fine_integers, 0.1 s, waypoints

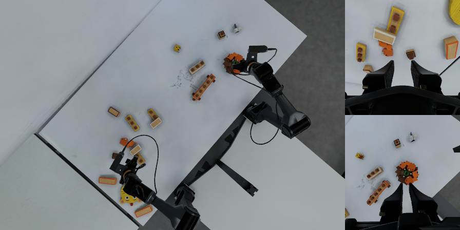R 229 -388 185, 31 -18 -93, -71 -70 -10, 15. L 329 349 141, 37 2 -93, -20 98 -6, 33. Camera 284 52 1340, 3 -3 -100, -75 -66 0
22902,-38813,18462,27988,-11976,5607,1524,32879,34882,14108,-3007,27511,-345,3348

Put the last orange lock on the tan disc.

22244,-37944,22798,28917,-9241,7504,1521,37874,31882,11357,-3098,28291,-17,3277
